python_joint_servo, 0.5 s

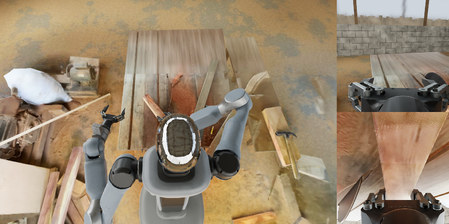R joints -150 -65 82 117 -76 -13 -51, 460 67 39, 66 43 -61, -55 84 0, 48. L joints 95 -63 -72 -135 -41 34 23, 424 327 233, 94 -25 -22, -26 -97 1, 103. Camera -161 38 1205, 48 -2 -88, -4 -100 1
right.servo_j([-2.610, -1.137, 1.427, 2.050, -1.321, -0.219, -0.884])
right.gripper.move(0.048)
left.servo_j([1.663, -1.104, -1.256, -2.358, -0.719, 0.585, 0.403])
left.gripper.move(0.103)

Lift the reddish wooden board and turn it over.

right.servo_j([-2.488, -1.229, 1.688, 1.877, -1.065, -0.012, -1.040])
right.gripper.move(0.004)
